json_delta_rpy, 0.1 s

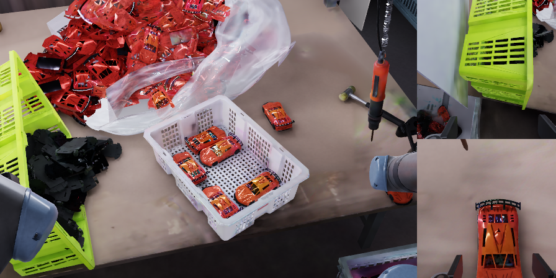R 313 -604 62, 34 -6 -94, -16 -99 0, 77. L 373 363 425, 49 0 -87, 1 -100 0, 87. Camera -219 214 1095, 62 -29 -73, -42 -91 0

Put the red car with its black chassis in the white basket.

{"right": {"position": {"x": 0.4, "y": -0.9, "z": -2.7}}, "left": {"grip": 1.00}}
